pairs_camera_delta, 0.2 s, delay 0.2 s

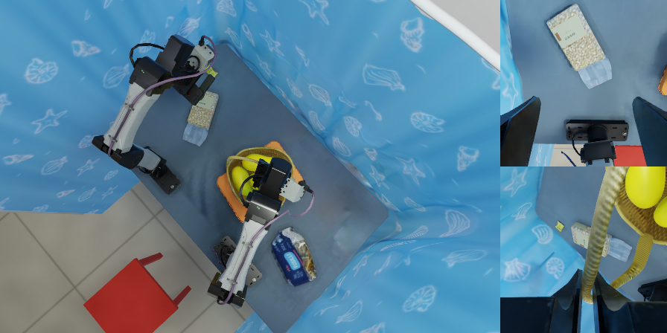R 39 -9 1085, 14 -42 90, -31 84 44, 9. L -180 -251 1090, 34 -19 92, 69 72 -11, 87. Camera 1356, 0 -15 -99

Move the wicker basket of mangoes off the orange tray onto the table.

R: position x=+1 y=-6 z=-25 rotation rx=-0.2 ry=+0.2 rz=-0.5 grip=-9
